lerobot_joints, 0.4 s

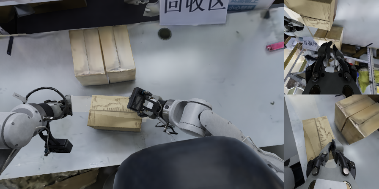R joints -70 -62 50 -121 -56 -11 50, 359 51 159, 40 77 -50, 89 -47 0, 0. L joints 37 -4 -50 -133 163 -36 59, 353 245 261, 36 -30 -88, 15 95 -26, 1. Camera 191 34 969, 22 -3 -97, -12 -99 0
{"right_j1.pos": -70.1, "right_j2.pos": -61.8, "right_j3.pos": 49.9, "right_j4.pos": -121.2, "right_j5.pos": -56.5, "right_j6.pos": -10.7, "right_j7.pos": 50.2, "right_grip.pos": 0, "left_j1.pos": 37.0, "left_j2.pos": -4.4, "left_j3.pos": -49.5, "left_j4.pos": -132.9, "left_j5.pos": 163.0, "left_j6.pos": -36.0, "left_j7.pos": 59.0, "left_grip.pos": 1}

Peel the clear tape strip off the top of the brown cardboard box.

{"right_j1.pos": -70.1, "right_j2.pos": -61.8, "right_j3.pos": 49.8, "right_j4.pos": -121.2, "right_j5.pos": -56.4, "right_j6.pos": -10.6, "right_j7.pos": 50.7, "right_grip.pos": 0, "left_j1.pos": 36.3, "left_j2.pos": 5.3, "left_j3.pos": -51.0, "left_j4.pos": -125.8, "left_j5.pos": 156.7, "left_j6.pos": -22.4, "left_j7.pos": 60.9, "left_grip.pos": 0}
